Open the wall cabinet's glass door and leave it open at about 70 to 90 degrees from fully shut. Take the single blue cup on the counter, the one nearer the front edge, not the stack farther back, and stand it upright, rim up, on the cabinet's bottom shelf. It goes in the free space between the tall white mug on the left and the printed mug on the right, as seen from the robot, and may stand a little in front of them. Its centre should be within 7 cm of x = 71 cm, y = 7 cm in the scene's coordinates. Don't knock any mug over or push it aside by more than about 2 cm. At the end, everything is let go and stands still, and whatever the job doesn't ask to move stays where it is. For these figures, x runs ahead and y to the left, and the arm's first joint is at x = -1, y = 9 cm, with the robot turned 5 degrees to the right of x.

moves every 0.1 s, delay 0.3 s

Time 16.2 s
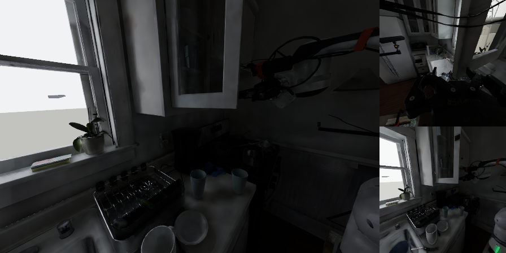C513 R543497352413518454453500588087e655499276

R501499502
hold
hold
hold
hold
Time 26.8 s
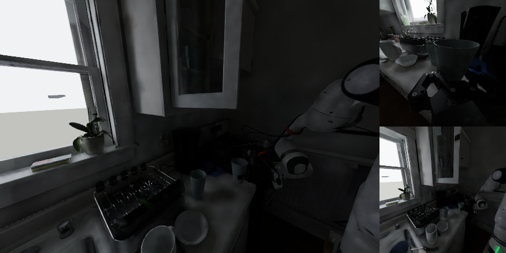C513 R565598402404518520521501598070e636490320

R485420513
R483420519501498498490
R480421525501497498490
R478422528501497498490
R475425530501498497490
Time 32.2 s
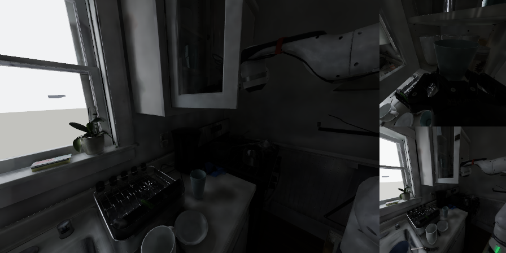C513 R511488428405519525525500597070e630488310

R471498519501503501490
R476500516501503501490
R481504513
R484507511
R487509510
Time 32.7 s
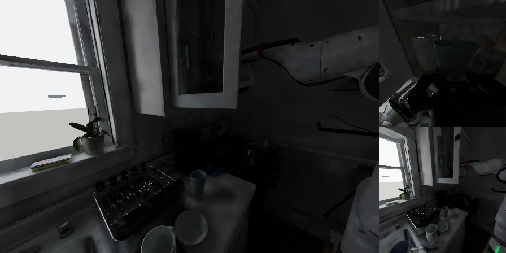C513 R498489433405519525525500597070e622489320

R490510509
R491507508501502502490
R492504507502502502490
R493502506502502502490
R493501505502502502490
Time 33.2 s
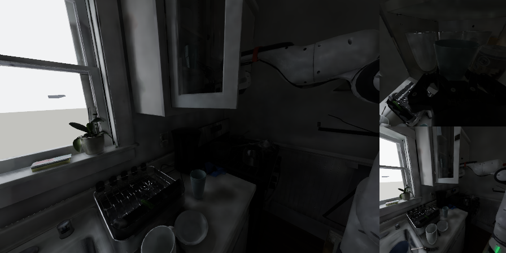C513 R495493435405520525526501597070e620489322

R493501505502502502490
R493501505502502501490
R494501505
R495501504
R497501504
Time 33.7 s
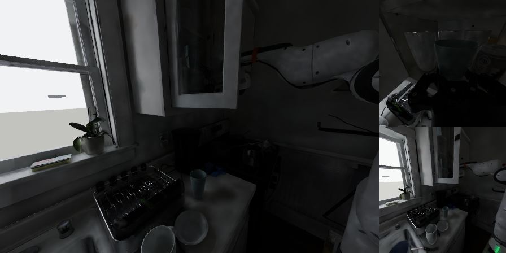C513 R495493435405518526526501596070e620490322

R498501503
R500501503
R500501502
hold
hold
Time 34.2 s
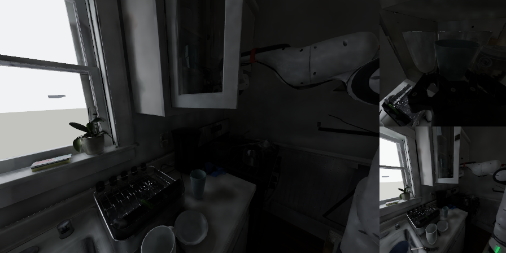C513 R493493436405518527527500596070e619490323

R501501500500500500517
R501501499500500500517
R501501499500500500517
R501500499500500500510
R501498498
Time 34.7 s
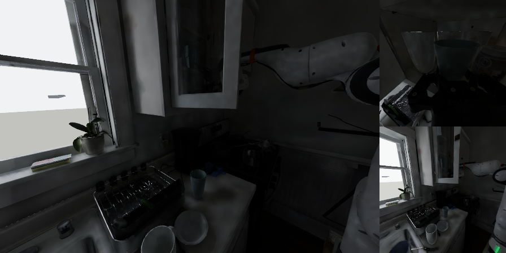C513 R493493436405518527527500596076e619490323

R501497497
R501497497
R501497497
R502497498
R502498498
R501499498
hold
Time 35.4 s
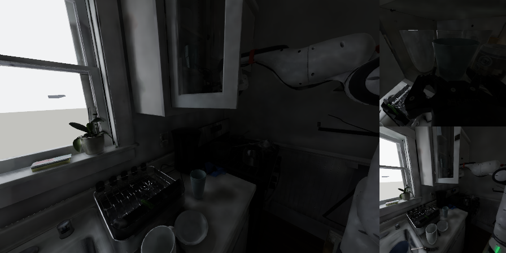C513 R493494436405518527527500596087e619490324

hold
R507502497
R514502495
R520502494
R524501492
R526501490
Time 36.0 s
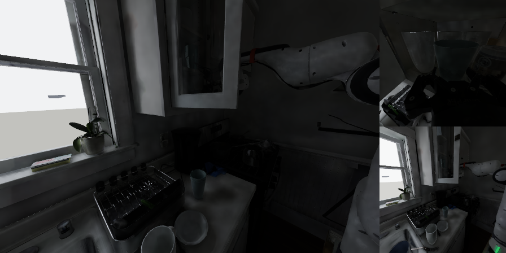C513 R494493436405518527528500596087e620490322

R527501489
R532500486
R538500484
R549499480
R558498477
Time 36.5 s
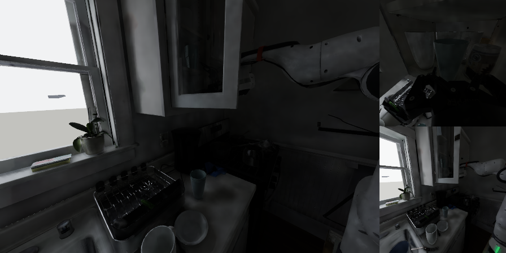C513 R501493435406517529530499595087e624489318

R558498476
R556499475
R544502477500497499500
R534505480500497498500
R519507485499497497500
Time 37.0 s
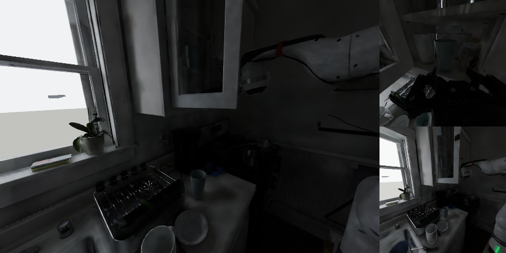C513 R521490431406516530530500595087e633488308

R509508490499497497500
R503507494499497497500
R501507496499497497500
R501506497499498497500
R501505497500498497500
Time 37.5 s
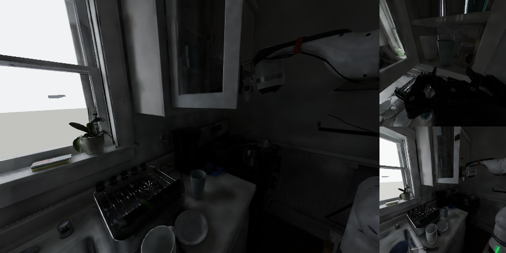C513 R529489426406515529530500596087e639489301

R501503498499498497500
R501501499
hold
R499498500
R498497500
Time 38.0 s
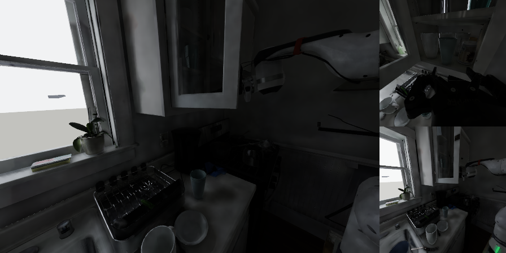C513 R530491426405518527527499596087e639489301

R498497500
R499498501
R499498502
R500499502
hold
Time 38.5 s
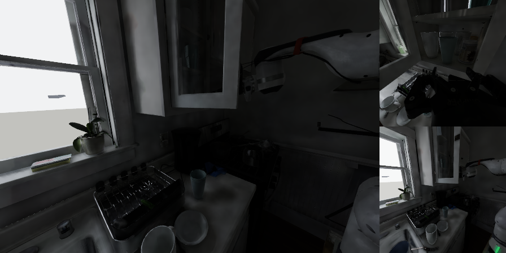C513 R530491425405518527527500596087e639489301

hold
hold
hold
hold
hold
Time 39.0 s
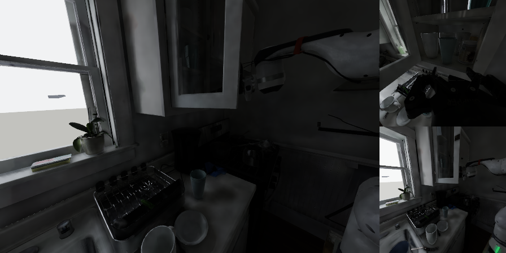C513 R530491425405518527527500596087e638489301

hold
hold
hold
hold
hold
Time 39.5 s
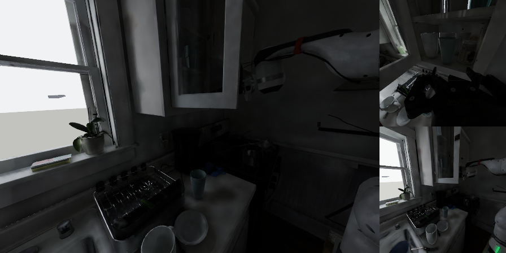C513 R530491426405518527527500596087e638489301

hold
hold
hold
hold
hold
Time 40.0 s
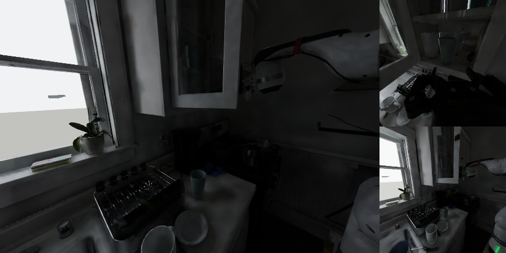C513 R530491426405518527527500596087e638489301

done
